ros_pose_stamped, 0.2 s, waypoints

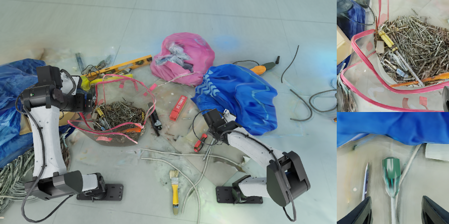R 277 -238 86, 48 -23 -85, -50 -86 -5, 51. L 275 358 307, 49 0 -87, 0 -100 1, 98. Camera -151 0 956, 52 1 -85, 2 -100 0
right_pose: {position: {x: 0.2766, y: -0.2383, z: 0.0861}, orientation: {x: 0.926, y: -0.258, z: 0.272, w: 0.047}}
right_gripper: {position: 0.0511}
left_pose: {position: {x: 0.2749, y: 0.3579, z: 0.3068}, orientation: {x: 0.967, y: 0.003, z: 0.254, w: 0.002}}
left_gripper: {position: 0.0982}

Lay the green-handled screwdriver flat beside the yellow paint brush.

right_pose: {position: {x: 0.2828, y: -0.2408, z: 0.0729}, orientation: {x: 0.926, y: -0.264, z: 0.266, w: 0.046}}
right_gripper: {position: 0.0517}
left_pose: {position: {x: 0.2750, y: 0.3580, z: 0.3069}, orientation: {x: 0.967, y: 0.003, z: 0.254, w: 0.002}}
